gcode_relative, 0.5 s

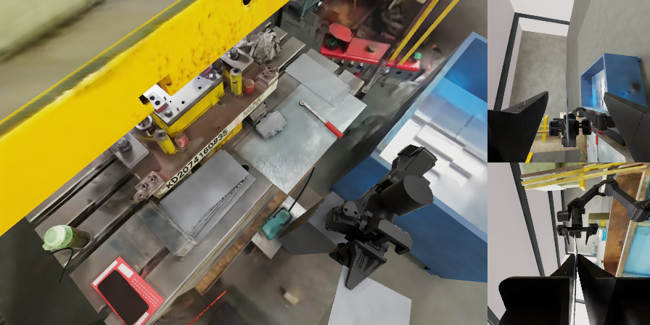R -11 -108 353, -9 97 25, -6 24 -97, 1. L -111 148 391, -56 -81 -15, 1 17 -99, 70. Camera 150 -13 821, 25 -27 -93, -74 -67 0

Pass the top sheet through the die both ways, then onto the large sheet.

T1 G91 G1 X0.0 Y0.0 Z0.0 A0.0 B0.0 C0.0 S0.0
T2 G91 G1 X39.0 Y-52.6 Z1.6 A0.3 B0.1 C15.6 S69.7
